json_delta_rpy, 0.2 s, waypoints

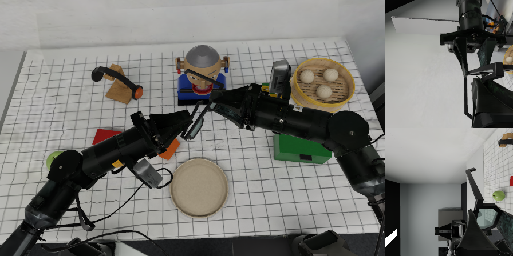R 268 -44 430, 40 91 -13, 0 -15 -99, 31. L 229 22 432, 38 -92 13, 0 -14 -99, 6. Camera 4 3 857, 44 1 -90, -3 -100 -3

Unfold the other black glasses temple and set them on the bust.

{"right": {"position": {"x": 13.7, "y": -8.5, "z": -6.0}, "rotation": {"roll": 2.2, "pitch": 2.1, "yaw": -8.1}, "grip": 0.20}, "left": {"position": {"x": 25.7, "y": 19.1, "z": -5.0}, "rotation": {"roll": 3.3, "pitch": 5.5, "yaw": 18.8}, "grip": 0.04}}
